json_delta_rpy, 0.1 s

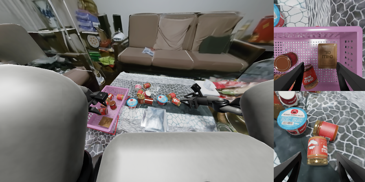R 419 -274 84, 60 55 -58, 68 -73 1, 58. L 305 256 143, -11 -41 -91, -97 25 0, 55. Base. Camera 67 55 516, 71 1 -70, 0 -100 -2

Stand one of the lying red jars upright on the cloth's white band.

{"right": {"position": {"x": 4.3, "y": 6.5, "z": -11.0}, "rotation": {"roll": 0.6, "pitch": 0.0, "yaw": 0.4}, "grip": 0.82}, "left": {"grip": 0.62}}
